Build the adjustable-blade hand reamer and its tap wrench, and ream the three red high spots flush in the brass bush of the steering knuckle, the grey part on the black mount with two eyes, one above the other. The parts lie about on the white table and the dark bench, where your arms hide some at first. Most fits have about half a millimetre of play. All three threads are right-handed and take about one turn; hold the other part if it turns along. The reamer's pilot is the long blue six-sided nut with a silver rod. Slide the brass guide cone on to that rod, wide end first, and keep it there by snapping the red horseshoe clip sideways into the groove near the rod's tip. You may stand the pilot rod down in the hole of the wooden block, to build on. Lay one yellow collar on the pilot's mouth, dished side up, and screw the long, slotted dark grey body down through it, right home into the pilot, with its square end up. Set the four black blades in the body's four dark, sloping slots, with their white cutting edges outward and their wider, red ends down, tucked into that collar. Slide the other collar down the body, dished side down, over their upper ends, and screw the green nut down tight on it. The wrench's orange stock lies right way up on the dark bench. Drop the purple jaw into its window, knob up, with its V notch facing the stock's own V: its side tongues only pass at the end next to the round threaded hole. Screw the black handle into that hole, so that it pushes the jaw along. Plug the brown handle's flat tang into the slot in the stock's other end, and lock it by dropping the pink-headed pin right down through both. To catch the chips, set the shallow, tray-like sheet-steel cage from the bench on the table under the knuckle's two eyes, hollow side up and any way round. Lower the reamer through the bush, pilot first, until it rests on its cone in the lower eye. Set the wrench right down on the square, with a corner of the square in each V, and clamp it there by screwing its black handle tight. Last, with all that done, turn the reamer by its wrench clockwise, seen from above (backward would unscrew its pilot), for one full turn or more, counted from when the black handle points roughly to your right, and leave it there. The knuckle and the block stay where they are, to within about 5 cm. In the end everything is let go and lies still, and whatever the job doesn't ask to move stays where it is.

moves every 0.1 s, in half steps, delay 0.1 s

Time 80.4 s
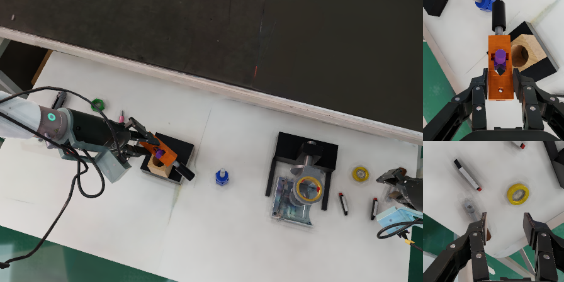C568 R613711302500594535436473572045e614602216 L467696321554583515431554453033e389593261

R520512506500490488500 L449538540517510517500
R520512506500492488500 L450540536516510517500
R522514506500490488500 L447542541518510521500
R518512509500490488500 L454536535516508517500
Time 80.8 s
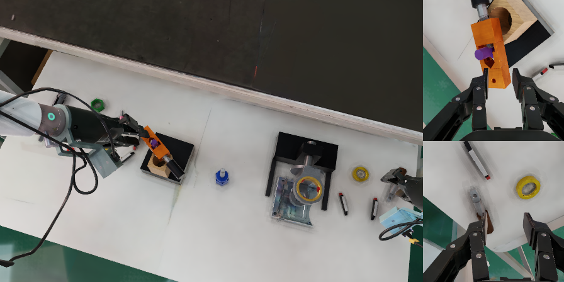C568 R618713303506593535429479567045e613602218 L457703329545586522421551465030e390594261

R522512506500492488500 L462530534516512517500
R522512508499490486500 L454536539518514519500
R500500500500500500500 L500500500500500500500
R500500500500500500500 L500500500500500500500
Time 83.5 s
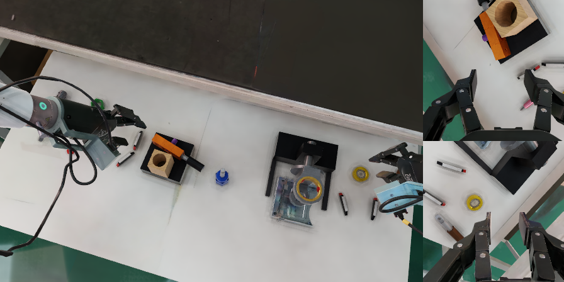C568 R596685307484591538455459579034e613592218 L456697329545587520428549450061e391590262

R438484508499508518500 L510478490491490494500
R434484508499506518500 L514476489491488494500
R436492508497506519500 L512478490491490496500
R430496509495506519500 L512478488491492496500
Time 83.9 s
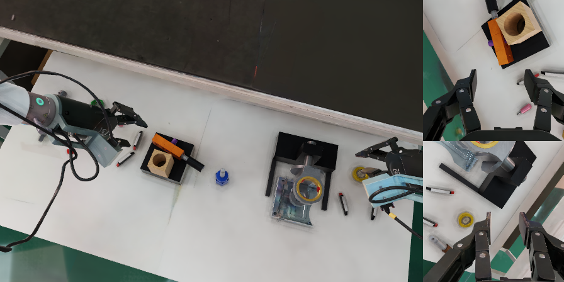C568 R585682309476589539464455582034e613592219 L458693327547586518434548442061e391589262

R425498510495508519500 L512478490491490494500
R449498508498504513500 L507484495493492495500
R448498506498504513500 L507484493493492497500
R436496508495506517500 L510478490491490496500
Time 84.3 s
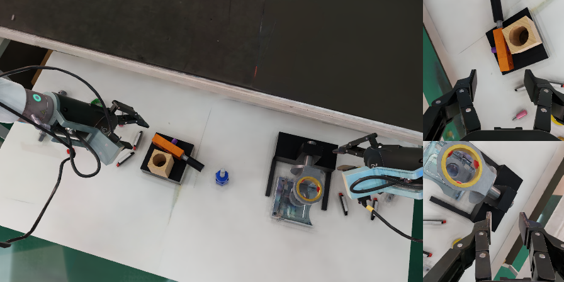C568 R573682310468587538474453584034e611594222 L460689325549586516439546435061e391587262

R425496510495504519500e488520521 L514476487489492494500
R427496510495506519500e487522519 L512478488489490494500
R428502505493506518500 L512476490489490496500
R424500506493506518500 L512476488491490496500
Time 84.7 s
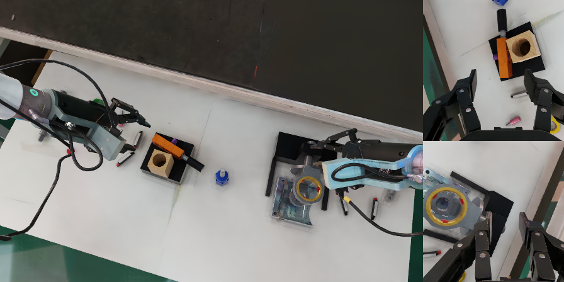C568 R559681312459583537484454587034e609597225 L463684322551585512446543428061e392585263

R449496508496504513500 L509484492493494497500
R448498506496504513500 L508484490493494497500
R437498510495506515500 L510478490491490496500
R426496508493506518500 L514474487489490494500
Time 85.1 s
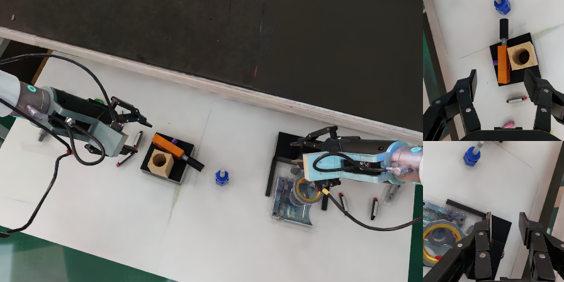C568 R547681314452580536492456589034e607599228 L465681320552585510451540422061e393583263

R426496508493506518500 L512476488489490494500
R427496510493506518500 L514476487489490496500
R429496509493506516500 L512476488489490496500
R429498509493508516500 L512476488489490496500
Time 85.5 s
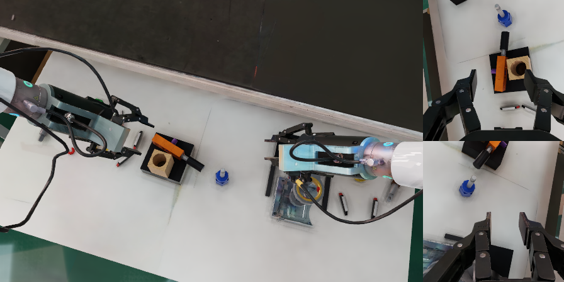C568 R532680316444576534501460592034e604602232 L468676317555583507459535416061e393582263

R427500510491508518500 L512476488489490496500
R424502506491508518500 L514474487489490496500
R450500505494506511500 L507484495493494497500
R454516505492506510500 L509482492491494498500
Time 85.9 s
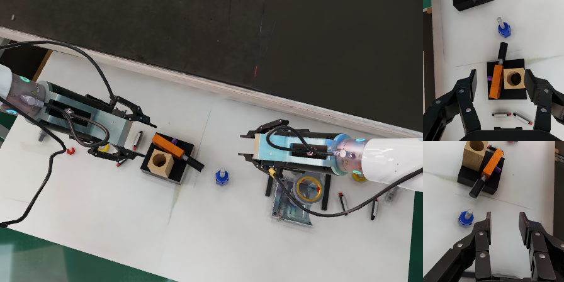C568 R519680317438571533511466593034e600606235 L470671315557582505466529411061e394580263

R449532508488514514500 L513474485487488496500
R449532501488512512500e479540506 L514474487489490496500
R457542500488512510500 L512476488489492496500
R454550507486516511500 L513474485487490496500
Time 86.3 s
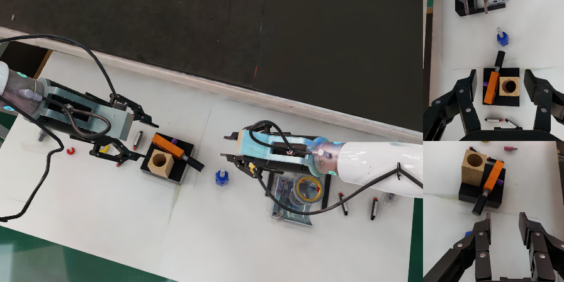C568 R509685319435568534522474594034e597612237 L473666312559581502472523407061e395578264

R454558503486516511500 L517470484487490496500
R454554505488518510500 L515470485487490496500
R454558505486520511500 L513470485487490496500
R460548502487514508500 L512476488489490498500
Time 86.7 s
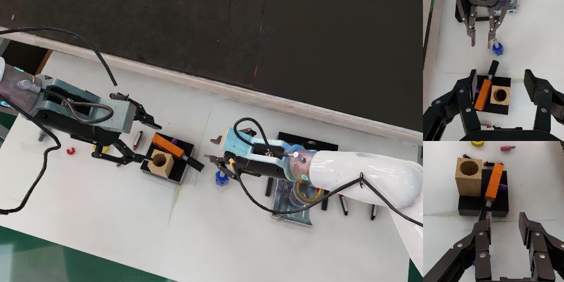C568 R500696320434566536536486592034e592620238 L476660309561579499480514403061e396576264

R465540500489512508500 L509482492492492500500
R470536504491514506500 L507486493494496499500
R474534501493512503500 L507488495496496499500
R476524501495508505500 L505490495496496499500
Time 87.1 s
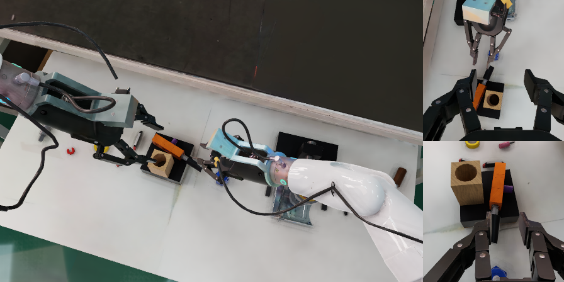C568 R494704321435566537546495589034e588625239 L478657307562579497485508402061e397574264

R482520501495508505500 L504492497
R488518500494508503500 L502494498498498498500e504484497
R490514502 L504492497496496499500e506482497
R490512502498504502500 L504492501
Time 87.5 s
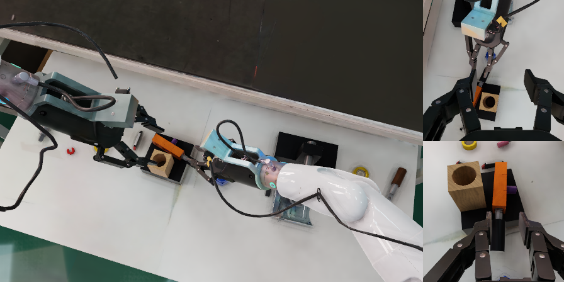C568 R490708321435565539551500586034e585627239 L479656305562578496486506401061e397573264

R490512502496506503500 L504492501498498498500
R492514500 L504492499498498498500
R492510501498504500500 L504494497496498501500
R496508501 L501496496
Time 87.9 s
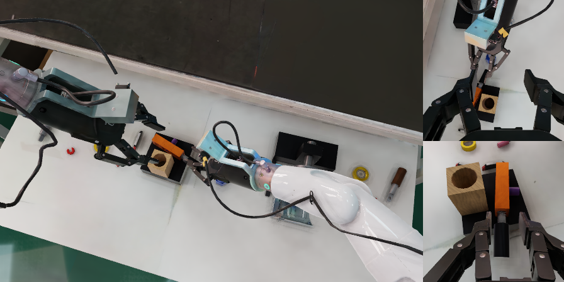C568 R488710322435565539553502585034e584629239 L480654306563578496488504401061e398572264

hold
hold
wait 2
R494506503
R489510506
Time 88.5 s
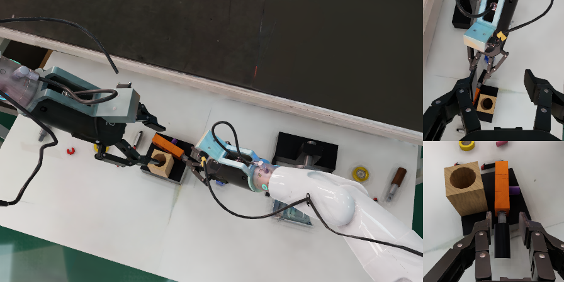C568 R488711322436565540554502584034e583629239 L480654305563578495488503401061e399571264

R483512509
R478512510501500504500
R478512510
R481516506
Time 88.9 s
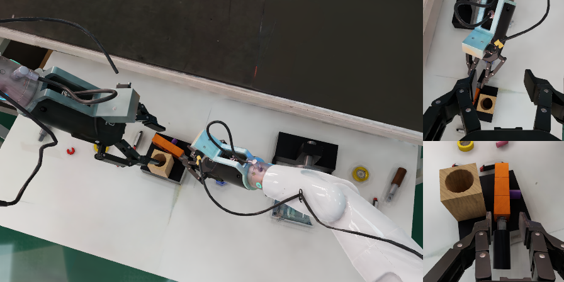C568 R485713324435565540554502584034e579631240 L480654305563578495488503401061e399571264

R483512507
R485508507
R491504504
R492504501
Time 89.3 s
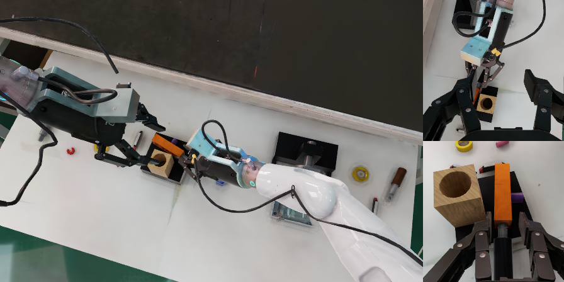C568 R482716325435564540554502584034e575633241 L480654305563578495488503401061e399571264

R493508503
R491506504
R491504504
R493504503
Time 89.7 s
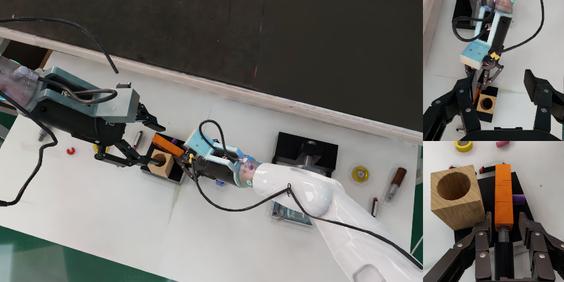C568 R480717326435564540554502584034e573634241 L480654305563578495488503401061e399571264

R494504503
hold
hold
hold
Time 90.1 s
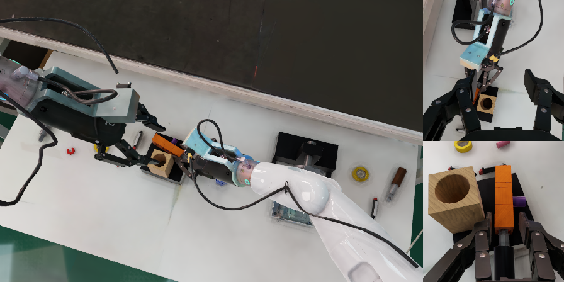C568 R479718326435564540554502584034e572634242 L480654305563578495488503401061e399571264

hold
R502500500500502500466
R502500500500502500466
R504502499500500500479
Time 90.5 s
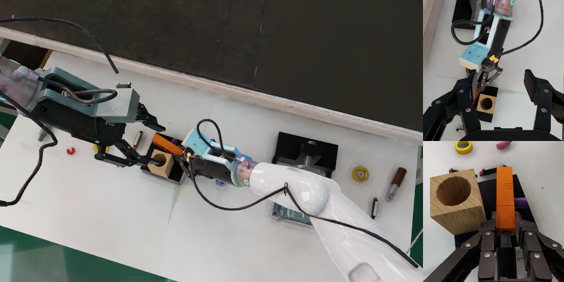C568 R479718326435564540554503584022e572634242 L480654305563578495488503401061e399571264

R504502501500500500479
R502502500500502500479
hold
hold
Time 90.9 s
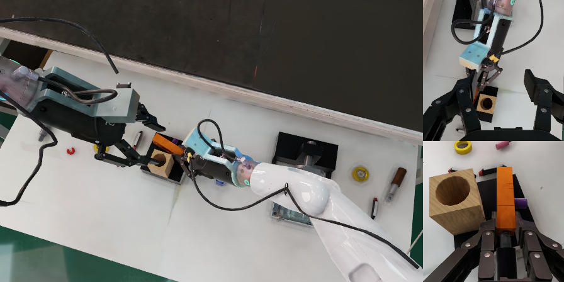C568 R479717326435564541555503584022e572635241 L480654305563578495488503401061e399571264

hold
hold
R502488500 L502500502500498500500
R504476501 L505500503
R509460504 L505498505500496500500
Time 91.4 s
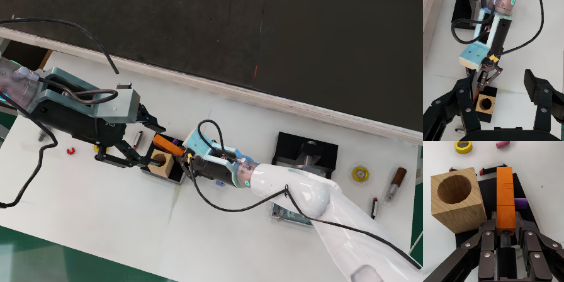C568 R480717325435564540555503584022e574634241 L480654305563578495489503401061e398571264

R510446510 L505498505
R516440507 L505498505500496500500
R519438505 L503500506
R523434504 L503500506498496500500
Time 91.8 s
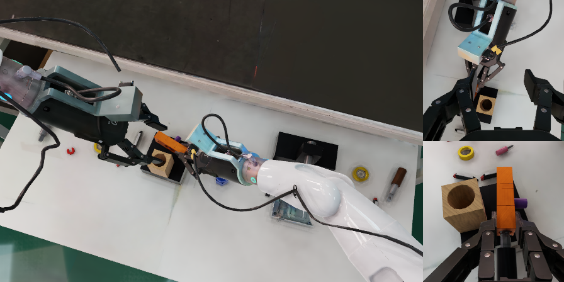C568 R482709325435565540555504584022e579628242 L481653306563578496491502400061e398570264

R525432503504498499490 L505500505e508488500
R522438500512490500490 L507498503498496500500e508486500
R518444497518486501490 L505496507
R513454493523482504490 L505498505498498500500
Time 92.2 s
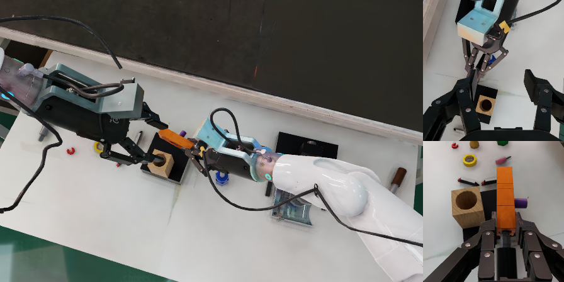C568 R487697324434563540550498587022e586623241 L482653306563578497494501400061e399569264

R510460490527478505490 L505500503498496500500
R512466488527482505490 L506502501
R510466486529482505490 L505500505500496500500
R508464486531484504490 L505498505
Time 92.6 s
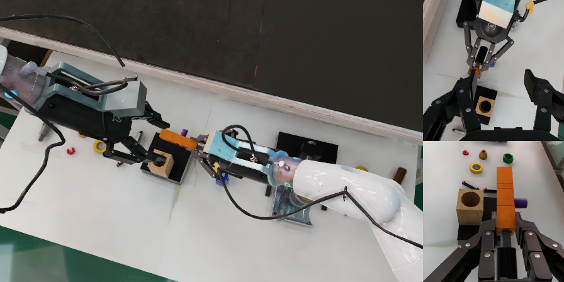C568 R490690322426554541535479591022e591627234 L483653307563578497496500400061e400568264

R508464490529486505490 L505498503498496500500
R508466488531486504490 L505500505e508488500
R508466490531488504490 L507498507498496500500e508486500
R508468488529490505490 L507496507
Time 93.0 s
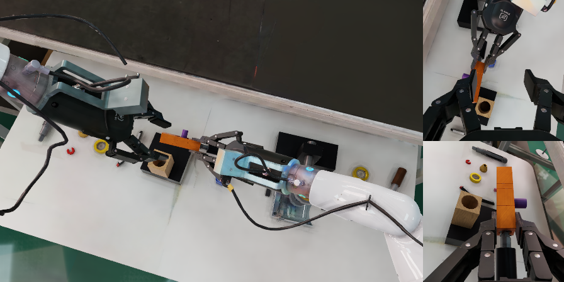C568 R492684319421542544524457587022e593633226 L484653307562578498498498400061e400567264

R508466488533492504490 L505498507500496500500
R508464488535494504490 L505500507498494502500
R508466486535494502490 L507498503
R508464486535494502490 L505498503500498500500
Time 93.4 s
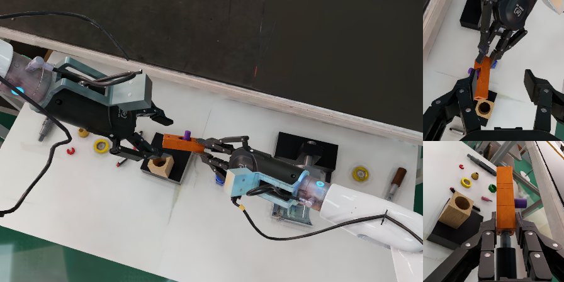C568 R495679317418531548519435574022e593640218 L485652308562578499502497400061e401566264

R508464488535496502490 L503500504
R508466488535498502490 L503502504498498500500
R506466489535498502490
R504464489537500501490 L502502500498498500500
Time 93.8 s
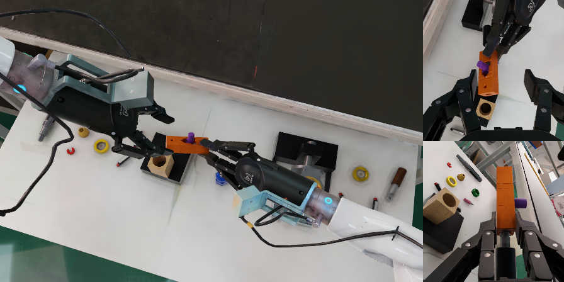C568 R497673314416518552515417554022e592645211 L485652309562578499503497400061e402566264

R504464489537502501490 L502500500
R504466487533504502490
R502468489529504501490 L502500502500498500500
R499474494519502503490 L502500502
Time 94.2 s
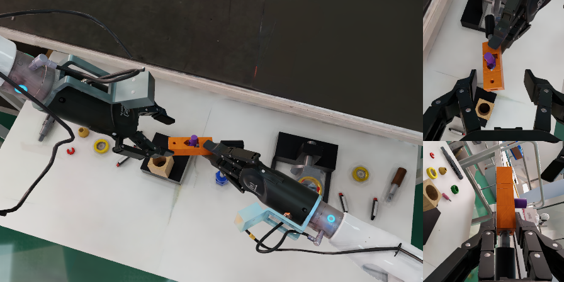C568 R499668312417506556513406530022e588651204 L486652309562578499503496400061e402566264

R499476496516502501490 L502498502
R502476498518504501490
R501474496518504501490
R501474496516502501490 L500500502500498500500
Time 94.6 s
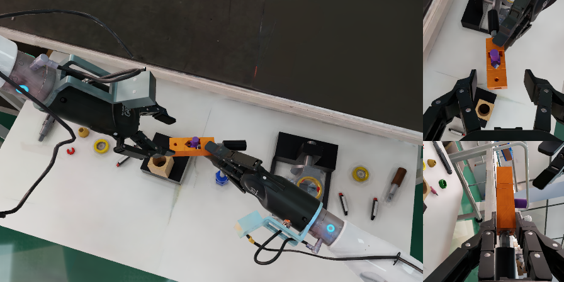C568 R500666310419500558512402517022e585653201 L486652309562578499504496400061e402565264

R502474498516504501490 L503500504
R502476498516504501490 L502500502498498500500
R498482498511502502490 Le504490499
R498486500 Le504490497
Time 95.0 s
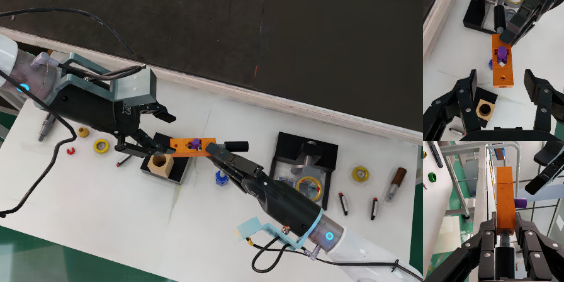C568 R501663309420495560511401506022e583655199 L486652310562579500505496400061e402565264

R498486502
R498486502
R499486504
R499486504
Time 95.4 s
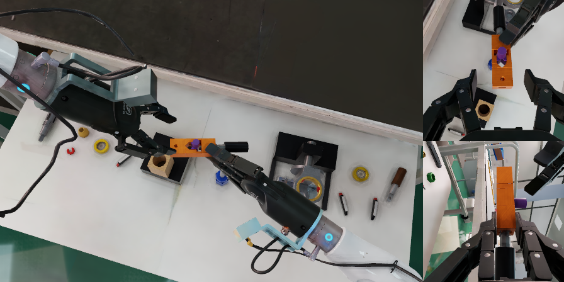C568 R501663309420494560511401505022e582656198 L486652310562578500505496400062e403564264

R501490504
R500494502
R500496500
hold
